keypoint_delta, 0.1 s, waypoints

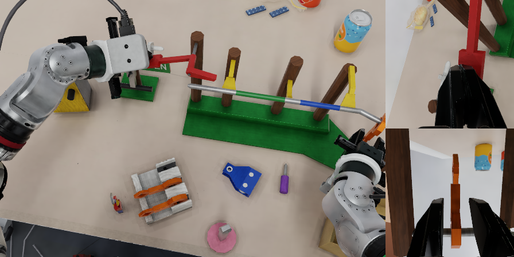R 306 523 254, 53 35 77, -82 0 57, 25. L -80 464 384, 65 53 54, 16 60 -78, 0. Camera 662, 0 89 46, 100 0 0

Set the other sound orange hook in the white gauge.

R509503509503503497496502503 L499501501502498498502498498
